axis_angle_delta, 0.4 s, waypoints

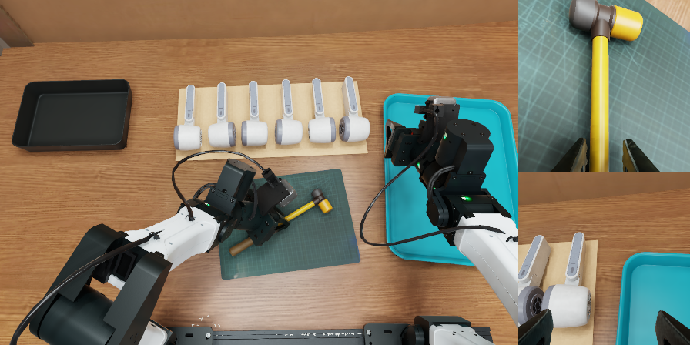R 398 -241 160, 86 7 -50, 2 -99 -10, 65. L 246 5 29, 9 -68 -73, -82 -46 34, 23. Camera 65 39 801, 35 2 -94, -1 -100 -2

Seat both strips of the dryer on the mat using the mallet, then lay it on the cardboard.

right rotation: 0.21 -0.91 -0.35 0.3
left position: -0.1 0.8 6.7; rotation: -0.31 -0.95 0.02 2.2; gripper: 2.2
